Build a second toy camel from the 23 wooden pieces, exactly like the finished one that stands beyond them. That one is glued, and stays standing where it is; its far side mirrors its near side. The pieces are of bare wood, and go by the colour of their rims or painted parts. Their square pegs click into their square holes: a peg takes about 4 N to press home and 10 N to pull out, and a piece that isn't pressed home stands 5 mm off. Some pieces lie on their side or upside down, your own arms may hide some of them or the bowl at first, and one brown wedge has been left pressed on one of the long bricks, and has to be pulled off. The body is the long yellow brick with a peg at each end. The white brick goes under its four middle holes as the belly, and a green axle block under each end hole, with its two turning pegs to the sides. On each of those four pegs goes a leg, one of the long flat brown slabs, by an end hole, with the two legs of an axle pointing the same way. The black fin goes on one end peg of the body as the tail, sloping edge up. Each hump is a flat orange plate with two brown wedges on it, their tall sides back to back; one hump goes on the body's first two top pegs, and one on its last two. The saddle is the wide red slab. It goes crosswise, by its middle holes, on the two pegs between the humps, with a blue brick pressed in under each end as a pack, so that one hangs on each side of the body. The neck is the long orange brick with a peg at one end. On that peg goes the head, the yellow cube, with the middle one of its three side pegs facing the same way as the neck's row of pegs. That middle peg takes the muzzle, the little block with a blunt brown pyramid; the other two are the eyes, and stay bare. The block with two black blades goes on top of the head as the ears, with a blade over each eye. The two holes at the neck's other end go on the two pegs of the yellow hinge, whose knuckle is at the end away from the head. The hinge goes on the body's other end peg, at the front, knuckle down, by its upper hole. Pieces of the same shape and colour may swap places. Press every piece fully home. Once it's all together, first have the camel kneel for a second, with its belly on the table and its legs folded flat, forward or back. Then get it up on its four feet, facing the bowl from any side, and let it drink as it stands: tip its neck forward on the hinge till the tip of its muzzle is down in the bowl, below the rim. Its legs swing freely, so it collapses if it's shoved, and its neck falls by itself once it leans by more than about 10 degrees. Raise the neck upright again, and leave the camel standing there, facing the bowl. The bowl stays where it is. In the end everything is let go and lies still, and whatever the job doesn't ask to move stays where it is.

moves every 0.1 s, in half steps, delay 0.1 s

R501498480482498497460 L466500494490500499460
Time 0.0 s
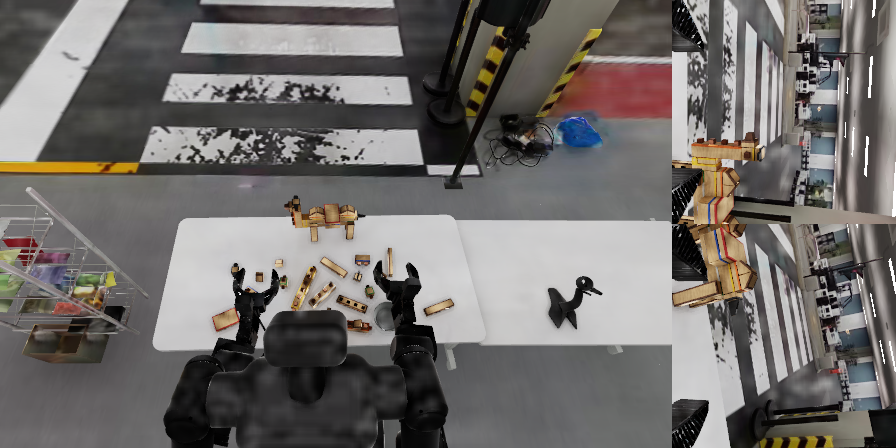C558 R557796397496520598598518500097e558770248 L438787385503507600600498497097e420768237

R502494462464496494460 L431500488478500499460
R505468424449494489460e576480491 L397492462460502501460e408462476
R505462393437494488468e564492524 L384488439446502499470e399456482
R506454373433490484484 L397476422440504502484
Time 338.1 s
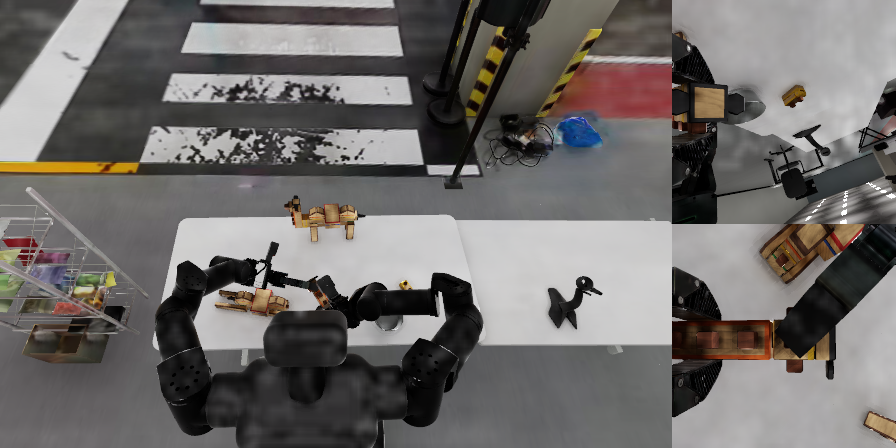C558 R495833364471587539580500560031e587734327 L487819377594534493528413459042e403733330

L502502496
L502502496
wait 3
L504502496
L506504496500502498490
L507506492
L507508490
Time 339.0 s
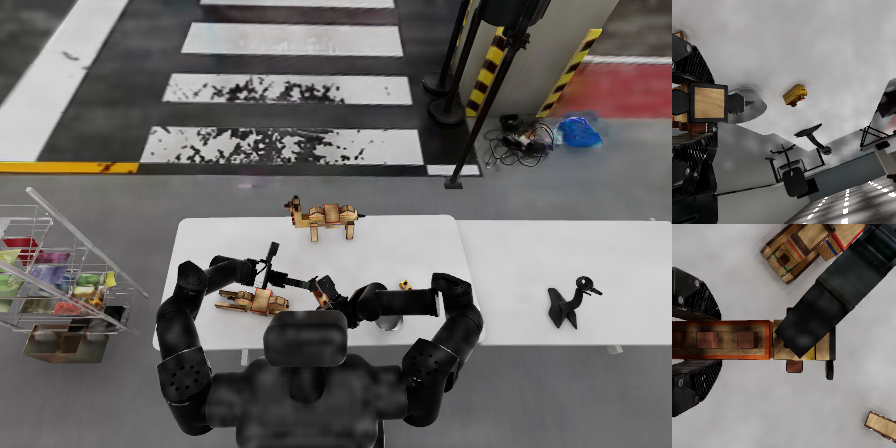C558 R496833363471587539580500560031e587734327 L488819376594533492527413459042e404734330

R498498502 L507508490498500498490
R496496502 L507508488
R494494504 L509508485496502498490
R494494506 L509508485
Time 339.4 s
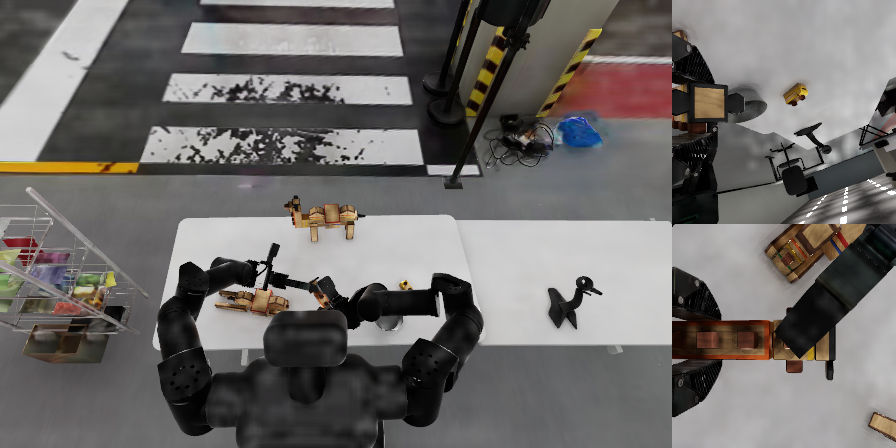C558 R496834363471588538580500560031e587734326 L488820376594532492527413459042e405734330

R494494506 L511510483
R492492506 L511510481
R491492509 L511508483
R491490511 L509508485
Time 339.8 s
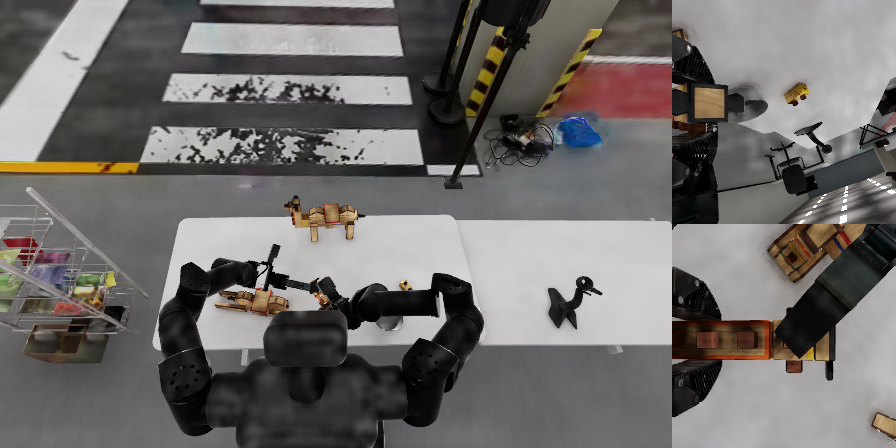C558 R497834362472588538580500560031e587734326 L489820375594532492526413459042e405735329

R489490511 L502500494
R489490511 L496494502500500502490
R489488511 L494492504
R493490508 L494492506
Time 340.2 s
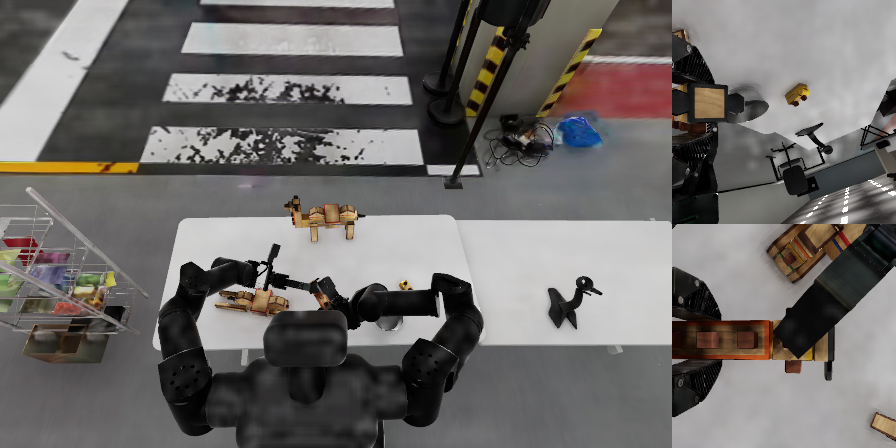C558 R496834362471588538580500560031e587734326 L488820375594533492527413459042e405735330

R494494506 L496496504
R496496504 L498498502
R498498504
R498498502
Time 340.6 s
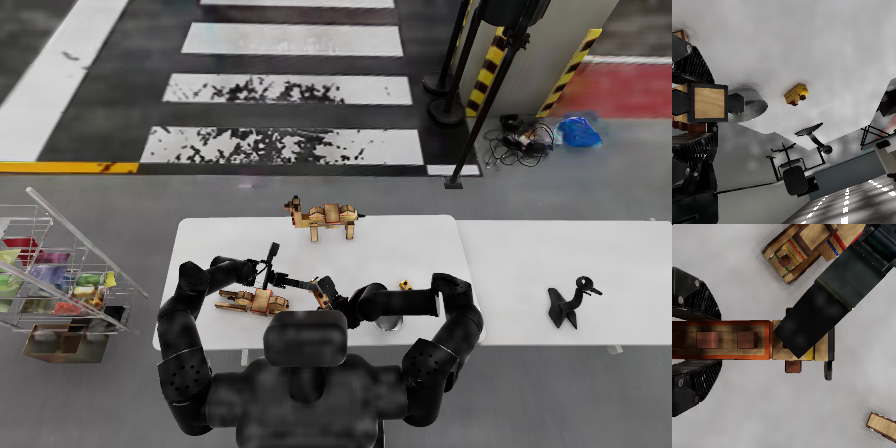C558 R496833363471587539580500560031e587734327 L488819376594533492527413459042e404734330

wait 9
R496494506 L502502496
R495492510502500502490 L503504490
R493488514 L505506488
R491486517504500502490 L507508484498502500490
R489484519506500504490 L509510479
